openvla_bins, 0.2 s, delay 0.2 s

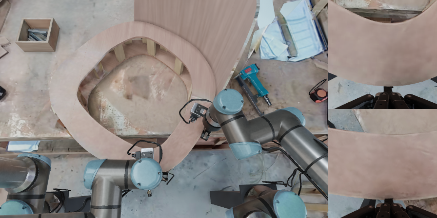R 174 87 880, -2 35 94, 47 -82 32, 0. L -50 264 809, -2 35 94, 100 -6 5, 0. Camera 999, 2 -35 -94

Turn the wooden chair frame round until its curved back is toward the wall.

130 132 127 128 128 128 0 129 132 127 128 128 129 0
